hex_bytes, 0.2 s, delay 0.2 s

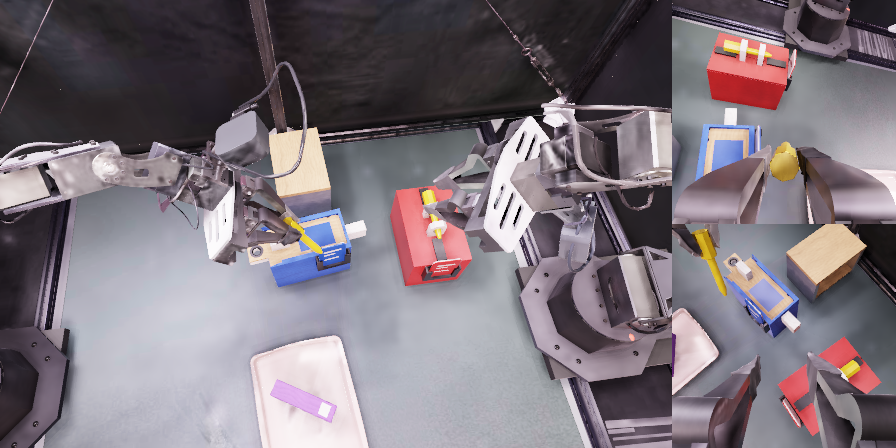R 120 443 251, -52 81 25, 46 3 89, 32. L -58 496 238, 75 66 -1, 19 -24 -95, 17. Camera 732, 0 90 44, 100 0 0

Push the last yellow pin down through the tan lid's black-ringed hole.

7299137857627808E46597947BE7C2823704890FCE
